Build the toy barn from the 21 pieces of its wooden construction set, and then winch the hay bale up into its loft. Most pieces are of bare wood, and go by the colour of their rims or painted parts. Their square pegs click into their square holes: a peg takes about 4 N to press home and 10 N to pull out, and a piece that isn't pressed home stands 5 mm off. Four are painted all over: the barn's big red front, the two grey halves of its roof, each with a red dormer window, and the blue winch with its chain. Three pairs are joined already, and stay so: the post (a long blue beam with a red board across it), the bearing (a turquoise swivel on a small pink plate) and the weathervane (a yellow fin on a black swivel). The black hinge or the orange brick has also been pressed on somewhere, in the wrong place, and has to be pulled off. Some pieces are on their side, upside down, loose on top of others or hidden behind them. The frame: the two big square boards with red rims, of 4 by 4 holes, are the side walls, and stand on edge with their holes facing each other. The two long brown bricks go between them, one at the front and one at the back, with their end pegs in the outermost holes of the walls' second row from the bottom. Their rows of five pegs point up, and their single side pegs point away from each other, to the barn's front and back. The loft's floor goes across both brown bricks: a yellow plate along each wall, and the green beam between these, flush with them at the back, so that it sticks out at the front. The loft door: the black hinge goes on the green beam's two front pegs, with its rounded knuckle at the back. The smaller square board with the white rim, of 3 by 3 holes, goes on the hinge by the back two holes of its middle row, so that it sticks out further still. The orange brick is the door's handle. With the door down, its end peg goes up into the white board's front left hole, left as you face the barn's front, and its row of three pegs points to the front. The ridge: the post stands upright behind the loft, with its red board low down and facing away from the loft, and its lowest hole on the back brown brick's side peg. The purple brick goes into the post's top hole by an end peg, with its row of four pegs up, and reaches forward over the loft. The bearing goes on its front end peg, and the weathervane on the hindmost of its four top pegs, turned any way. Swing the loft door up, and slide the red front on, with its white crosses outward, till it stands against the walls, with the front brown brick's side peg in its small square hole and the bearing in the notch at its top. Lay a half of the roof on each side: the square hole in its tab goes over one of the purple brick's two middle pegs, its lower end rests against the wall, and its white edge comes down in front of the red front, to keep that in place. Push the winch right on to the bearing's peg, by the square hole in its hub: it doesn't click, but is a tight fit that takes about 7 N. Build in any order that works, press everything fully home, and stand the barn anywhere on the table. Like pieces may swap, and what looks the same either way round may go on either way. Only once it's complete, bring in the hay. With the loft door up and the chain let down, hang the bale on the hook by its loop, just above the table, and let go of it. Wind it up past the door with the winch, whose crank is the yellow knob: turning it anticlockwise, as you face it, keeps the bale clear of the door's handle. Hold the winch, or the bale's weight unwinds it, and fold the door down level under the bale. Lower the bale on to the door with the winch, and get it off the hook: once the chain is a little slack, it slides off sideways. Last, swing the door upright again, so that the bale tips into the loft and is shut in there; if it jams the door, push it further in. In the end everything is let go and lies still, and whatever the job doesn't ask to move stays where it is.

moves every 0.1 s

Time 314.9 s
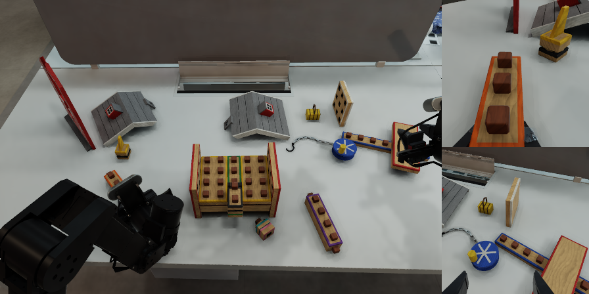C550 R593627367477541588597498526046 L434673359440523576578498562031

R505503524503505499500
R503505531503506499500
R502510537503507499500
R503505523503505499500
R503504522503505500500
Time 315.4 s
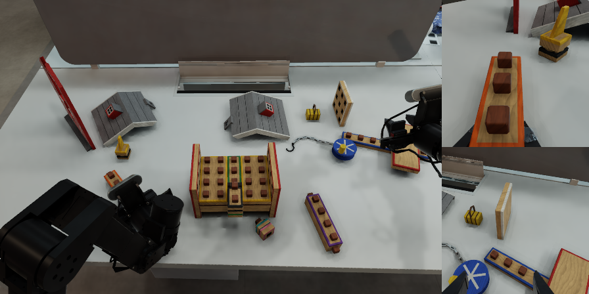C550 R593632380482539590598497521046 L434673359440523576578498562031

R500506529504506500500
R498513535504507500500
R499507522503505500500
R500506521504506500500
R497508527505507500500
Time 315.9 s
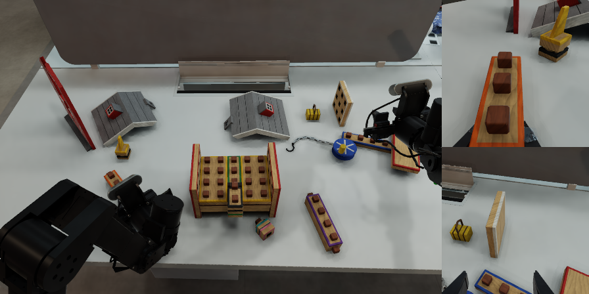C550 R591639392488536592599497514046 L434673359440523576578498562031

R494516531504507501500
R497509520503505501500
R498507519504506501500
R496508523505506501500
R494514522504506501500
